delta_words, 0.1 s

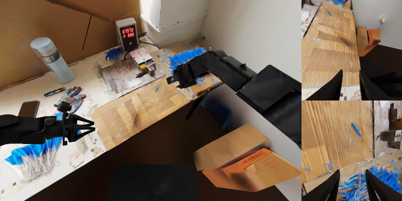R 128 522 408, -35 89 28, -37 -41 84, 44. L -223 490 169, 85 47 24, 44 -35 -83, 29. Base. Camera 600, 0 87 50, 100 0 0

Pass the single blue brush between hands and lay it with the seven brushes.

R left 12 down 2 away 1 tipnear 1 ccw 7 tipright 4 open 1 L right 8 up 3 near 1 tipnear 2 ccw 7 tipright 3 open 1
